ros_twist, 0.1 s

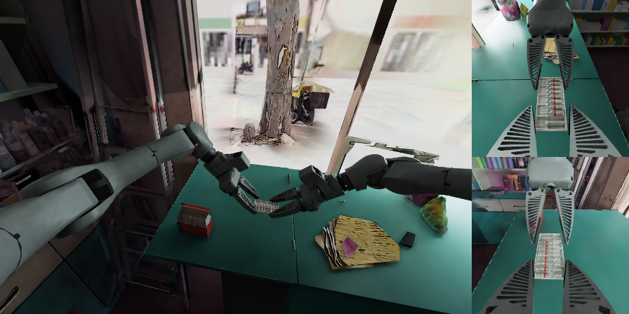R 546 -109 110, 14 78 -62, 98 -18 0, 59. L 558 -41 119, -11 -63 -76, -98 18 -1, 65. Base. Camera 60 25 644, 84 1 -54, 1 -100 0

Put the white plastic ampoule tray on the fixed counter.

right_twist: {linear: {x: 0.000, y: 0.000, z: 0.000}, angular: {x: 0.00, y: 0.00, z: 0.00}}
right_gripper: {position: 0.054}
left_twist: {linear: {x: -0.060, y: -0.032, z: -0.048}, angular: {x: -0.04, y: 0.15, z: -0.01}}
left_gripper: {position: 0.085}
cmd_vel: {linear: {x: 0.000, y: 0.000}, angular: {z: 0.00}}
